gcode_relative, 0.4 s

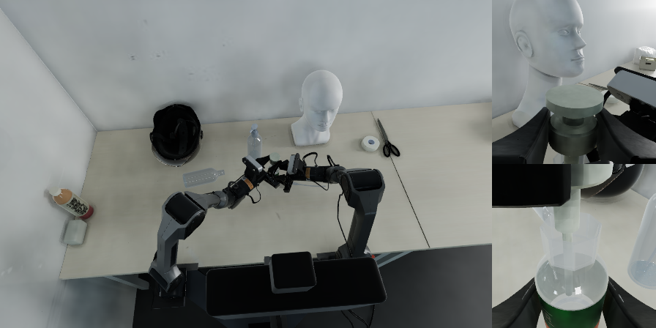R 362 -94 110, 32 88 -34, 94 -34 -2, 45. L 362 -92 200, 63 -78 1, -78 -62 1, 34. Camera -161 33 1050, 52 -2 -85, -7 -100 -2

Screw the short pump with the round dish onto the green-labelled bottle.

T1 G91 G1 X0.0 Y0.0 Z0.0 A0.0 B0.0 C0.0 S39.0
T2 G91 G1 X0.2 Y-0.4 Z-9.3 A0.0 B0.0 C0.0 S28.4
